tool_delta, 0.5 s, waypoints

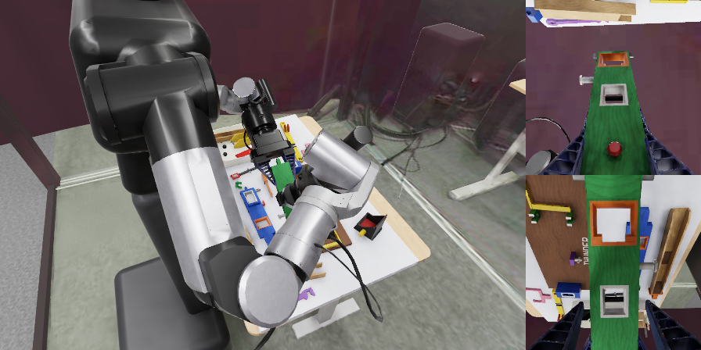R 79 614 499, -16 91 39, -92 1 -40, 61. L 55 604 557, 35 41 -84, 93 -1 38, 52. Camera 821, 0 72 69, 100 0 0

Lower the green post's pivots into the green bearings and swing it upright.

R515506479497502494500 L500500500500500500460
